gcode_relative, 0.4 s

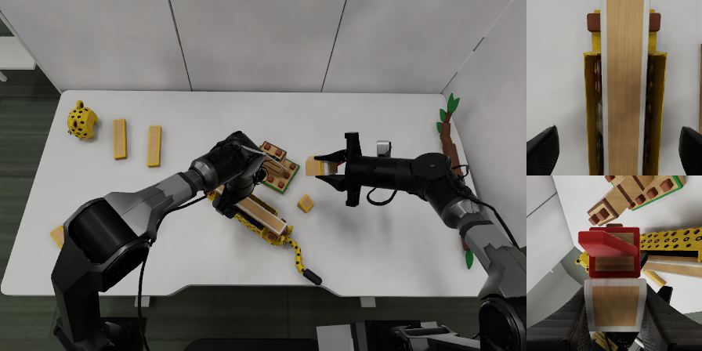R 333 -131 216, 38 72 -59, -79 -9 -61, 31. L 305 48 106, 3 7 -100, 82 -57 -2, 84. Camera 4 -2 856, 43 -1 -90, 2 -100 2

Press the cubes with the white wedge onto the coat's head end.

T1 G91 G1 X0.0 Y0.0 Z0.0 A0.0 B0.0 C0.0 S0.0
T2 G91 G1 X3.6 Y1.5 Z-20.0 A2.2 B-1.6 C-0.3 S85.5
